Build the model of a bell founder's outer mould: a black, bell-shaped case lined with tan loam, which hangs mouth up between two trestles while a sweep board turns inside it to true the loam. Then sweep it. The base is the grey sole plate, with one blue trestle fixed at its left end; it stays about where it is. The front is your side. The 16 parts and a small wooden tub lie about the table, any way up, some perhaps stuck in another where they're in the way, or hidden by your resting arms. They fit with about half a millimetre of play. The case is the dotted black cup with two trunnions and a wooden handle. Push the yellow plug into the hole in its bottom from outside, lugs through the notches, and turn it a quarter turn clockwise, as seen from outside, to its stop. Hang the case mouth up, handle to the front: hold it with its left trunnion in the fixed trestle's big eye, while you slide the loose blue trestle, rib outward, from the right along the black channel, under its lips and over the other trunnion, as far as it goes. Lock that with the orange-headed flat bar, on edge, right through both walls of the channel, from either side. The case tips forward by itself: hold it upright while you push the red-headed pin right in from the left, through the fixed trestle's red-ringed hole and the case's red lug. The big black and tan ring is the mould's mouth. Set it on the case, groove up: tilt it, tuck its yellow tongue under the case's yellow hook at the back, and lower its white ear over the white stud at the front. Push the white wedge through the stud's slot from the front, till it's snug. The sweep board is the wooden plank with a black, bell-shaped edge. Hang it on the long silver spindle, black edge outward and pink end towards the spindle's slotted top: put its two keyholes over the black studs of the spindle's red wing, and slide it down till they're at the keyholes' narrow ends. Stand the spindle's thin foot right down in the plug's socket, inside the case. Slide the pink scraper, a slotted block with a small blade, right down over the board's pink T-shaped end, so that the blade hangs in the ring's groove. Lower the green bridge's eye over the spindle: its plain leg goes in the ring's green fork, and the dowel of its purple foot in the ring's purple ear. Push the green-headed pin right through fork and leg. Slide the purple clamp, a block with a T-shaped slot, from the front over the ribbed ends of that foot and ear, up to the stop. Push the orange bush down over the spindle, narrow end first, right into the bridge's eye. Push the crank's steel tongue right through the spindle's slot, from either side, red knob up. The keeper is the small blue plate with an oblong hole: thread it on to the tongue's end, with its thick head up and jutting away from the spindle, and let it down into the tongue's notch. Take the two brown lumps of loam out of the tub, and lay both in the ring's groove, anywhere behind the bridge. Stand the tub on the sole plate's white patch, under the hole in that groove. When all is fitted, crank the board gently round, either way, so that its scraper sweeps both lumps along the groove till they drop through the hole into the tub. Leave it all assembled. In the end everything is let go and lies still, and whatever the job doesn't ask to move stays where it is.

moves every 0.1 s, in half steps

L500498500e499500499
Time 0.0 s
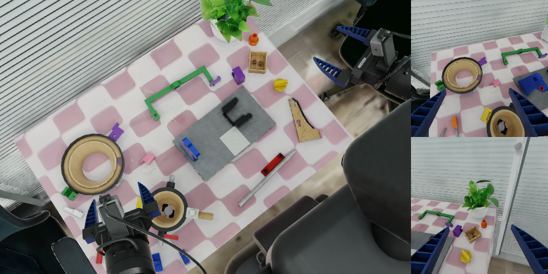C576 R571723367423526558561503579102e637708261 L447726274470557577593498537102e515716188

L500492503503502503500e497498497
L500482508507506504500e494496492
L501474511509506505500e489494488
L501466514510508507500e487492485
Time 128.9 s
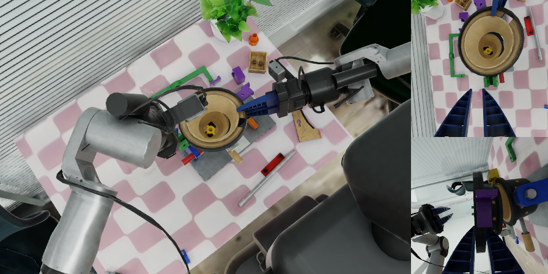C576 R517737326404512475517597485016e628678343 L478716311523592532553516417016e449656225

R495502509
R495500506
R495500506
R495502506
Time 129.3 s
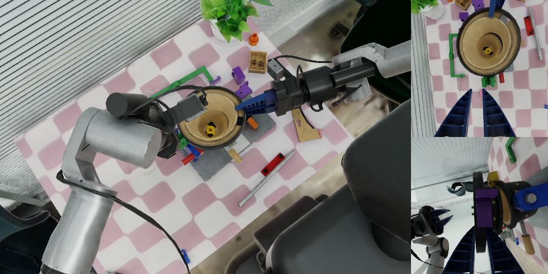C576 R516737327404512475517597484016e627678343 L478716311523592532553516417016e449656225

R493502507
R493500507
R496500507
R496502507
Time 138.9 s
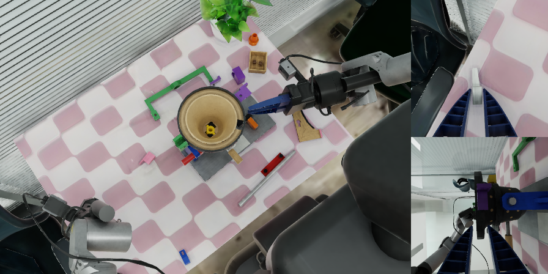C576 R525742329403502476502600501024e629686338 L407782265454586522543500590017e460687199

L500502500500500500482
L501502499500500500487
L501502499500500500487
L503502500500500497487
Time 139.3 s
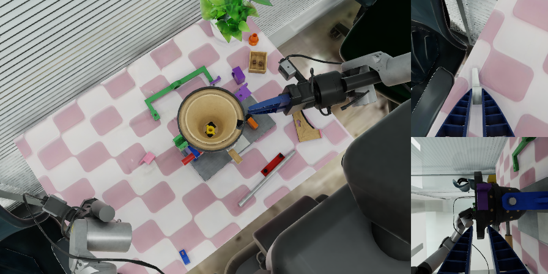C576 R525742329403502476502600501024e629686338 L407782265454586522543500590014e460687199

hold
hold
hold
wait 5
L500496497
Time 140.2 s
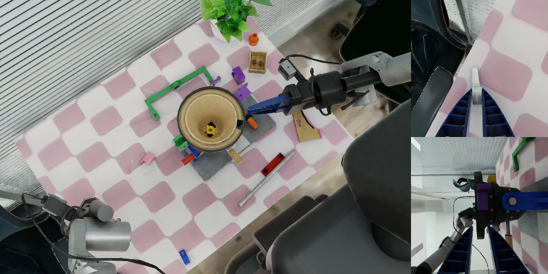C576 R525742329403502476502600501024e629686338 L407782266455586522543499590014e459686199

L500488497
L511472502500502497490
L522462509500504492490
L553462519502508474490
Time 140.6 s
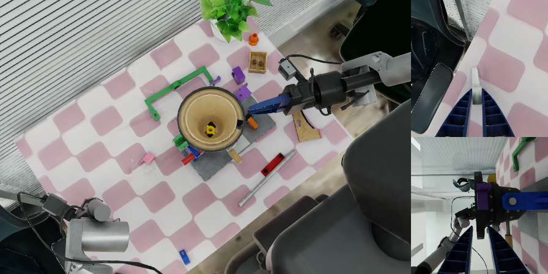C576 R525742329403502476502600501024e629686338 L412778266461589522545497589014e458682197

L583464527501512460490
L599466533503516455490
L608468536507518450490
L611470533512518448490
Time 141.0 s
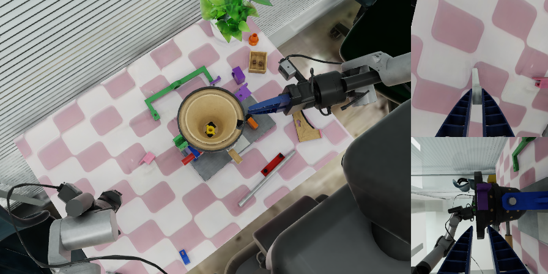C576 R525742329403502476502600501024e629686338 L434772272498596528551477583014e455676197

L607470534515516451490
L606472531519512452490
L613474533524510452490e519538488
L612474528527508455490e529546477
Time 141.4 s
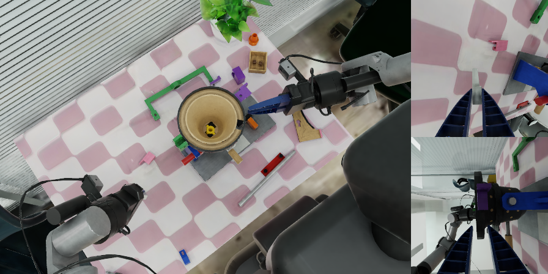C576 R525742329403502476502600501024e629686338 L458766279534585541546447572014e458680196

L615474531532504456490
L612474528536500460490
L613474530539498463490
L613474530542492468490
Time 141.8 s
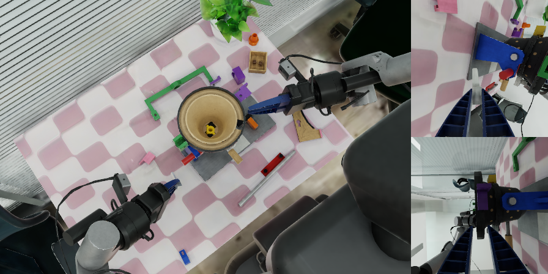C576 R525742329403502476502600501024e629686338 L481760285555558560528419552014e467691190

L615472531545488471490
L616472527545482474490
L613472530546476476490e637578462
L612472528546470482490e663572469
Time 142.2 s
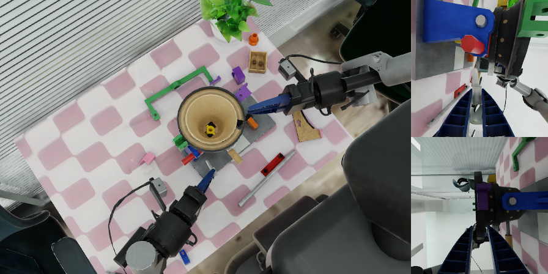C576 R525742329403502476502600501024e629686338 L505755292552524582508403524014e490705182

L609470531545466486490
L584474530535470488490
L558478531526476492490
L525490523515486495490
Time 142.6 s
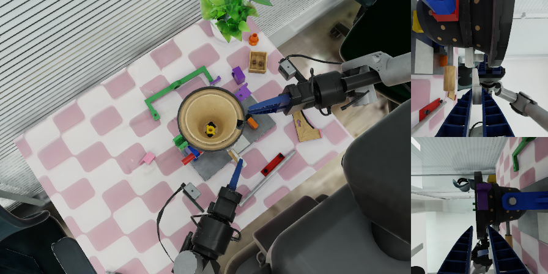C576 R525742329403502476502600501024e629686338 L521750298536501593500400501014e516713182

L505496515506494497490
L493498507
L496498504
L496498502
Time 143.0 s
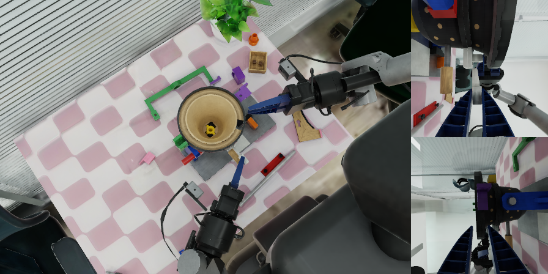C576 R525742329403502476502600501024e629686338 L521750299535499594500400499014e518714184

L496498502
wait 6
L496500504
L492500506500498503490
L493502505
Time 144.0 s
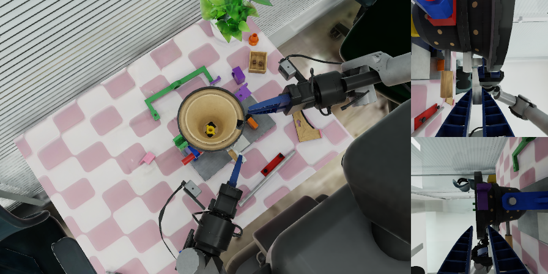C576 R525742329403502476502600501024e629686338 L519750300534500594501400499014e518714184

hold
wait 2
L499500501
L496500504
L495500506
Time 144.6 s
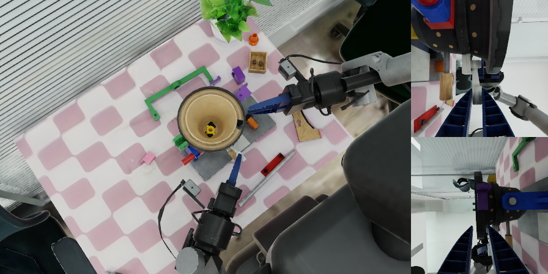C576 R525742329403502476502600501024e629686338 L519749301534499594501400499014e517715184

L496502504
L496502504
L495502506
L495502506
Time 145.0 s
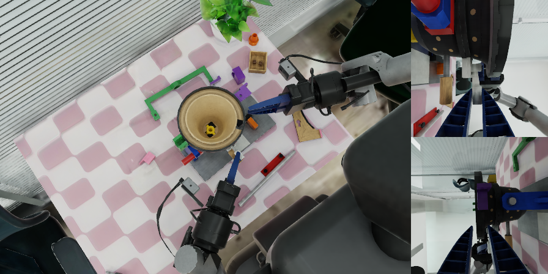C576 R525742329403502476502600501024e629686338 L518749302534499594501400499015e516715185

L495502506
L495502506e484500499
L493502507e483500501
L496502504
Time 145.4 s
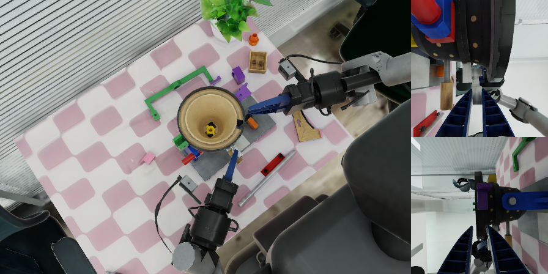C576 R525742329403502476502600501024e629686338 L517749304533499594501400499015e514715186

L496502504
L496502504
L497502503
hold
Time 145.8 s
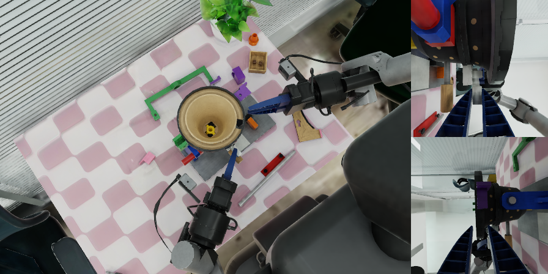C576 R525742329403502476502600501024e629686338 L516750305534499594501400499015e513716187

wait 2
L497502500
L496500502
L496500504
L495500506
L495500506
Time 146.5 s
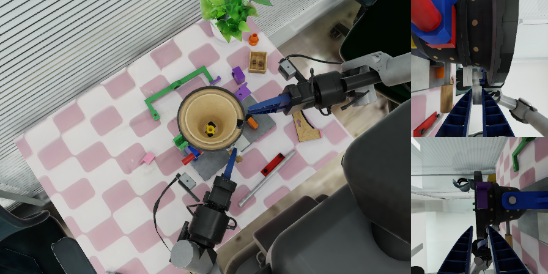C576 R525742329403502476502600501024e629686338 L516750305534499594501400499015e513716187

L500500500
hold
hold
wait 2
L499500501500500500514
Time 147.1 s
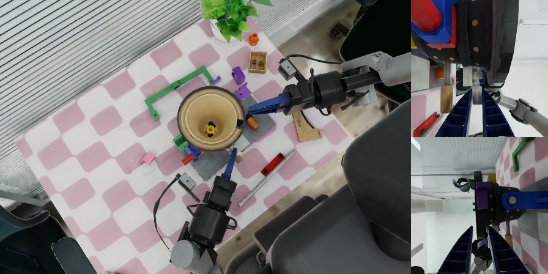C576 R525742329403502476502600501024e629686338 L516750305534500594501400499015e513716187

L499500501500502500509
L500500500500502500506
hold
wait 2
L499500489
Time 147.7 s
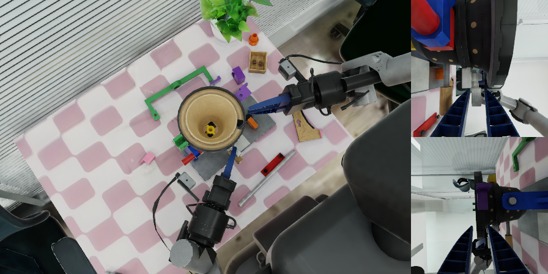C576 R525742329403502476502600501024e629686338 L516750305534499594501400499023e513716187

L495502479
L487502461
L482500449
L487500467
